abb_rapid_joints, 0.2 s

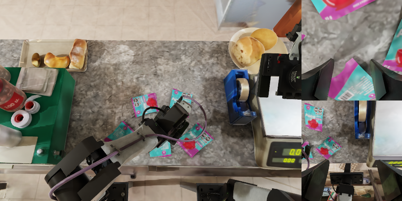R joints -12 86 111 -87 -6 -9, 279 -279 326, 49 0 -87, -3 -100 -2, 87. L joints -48 98 48 -11 -5 -9, 241 -23 17, 40 -31 -87, -61 -79 0, 66. Camera 60 40 800, 36 1 -93, 1 -100 -1
T_ROB_R: MoveAbsJ [-12.3,86.0,111.5,-86.7,-6.0,-8.8], vmax, fine, tool0;
T_ROB_R: g_MoveTo 87.0;
T_ROB_L: MoveAbsJ [-47.9,97.9,48.0,-10.5,-5.3,-8.7], vmax, fine, tool0;
T_ROB_L: g_MoveTo 65.6;

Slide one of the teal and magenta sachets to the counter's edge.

T_ROB_L: MoveAbsJ [-48.2,94.9,44.5,-8.9,-5.3,-9.1], vmax, fine, tool0;
